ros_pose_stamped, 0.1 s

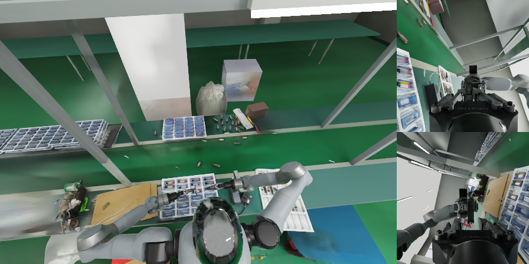R 316 -23 231, -5 100 -2, 24 0 -97, 34. L 323 61 226, 25 -97 -3, -26 -10 96, 16. Camera -65 42 1298, 64 -4 -77, -9 -100 -3
right_pose: {position: {x: 0.3157, y: -0.0232, z: 0.2306}, orientation: {x: -0.705, y: -0.104, z: -0.070, w: 0.698}}
right_gripper: {position: 0.0339}
left_pose: {position: {x: 0.3228, y: 0.0607, z: 0.2256}, orientation: {x: 0.717, y: -0.007, z: 0.183, w: 0.672}}
left_gripper: {position: 0.0163}

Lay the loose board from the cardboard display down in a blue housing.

right_pose: {position: {x: 0.3158, y: -0.0232, z: 0.2307}, orientation: {x: -0.705, y: -0.105, z: -0.069, w: 0.698}}
right_gripper: {position: 0.0338}
left_pose: {position: {x: 0.3247, y: 0.0497, z: 0.2279}, orientation: {x: 0.707, y: 0.002, z: 0.184, w: 0.683}}
left_gripper: {position: 0.0123}
